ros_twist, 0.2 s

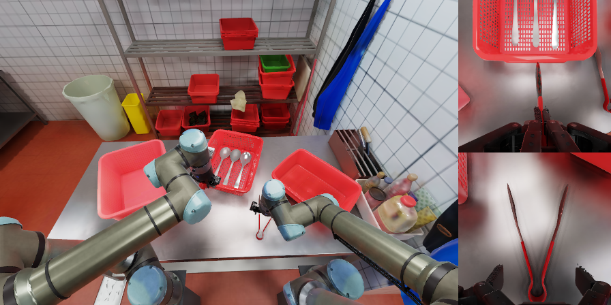R 274 -121 110, 13 -6 -99, -39 -92 0, 87. L 339 136 297, 13 -5 -99, -34 -94 0, 4. Camera -94 53 986, 66 -1 -75, -3 -100 -1

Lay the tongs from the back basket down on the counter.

right_twist: {linear: {x: -0.002, y: 0.001, z: -0.002}, angular: {x: 0.00, y: 0.00, z: 0.00}}
right_gripper: {position: 0.088}
left_twist: {linear: {x: -0.063, y: 0.003, z: -0.232}, angular: {x: 0.00, y: 0.00, z: 0.00}}
left_gripper: {position: 0.000}
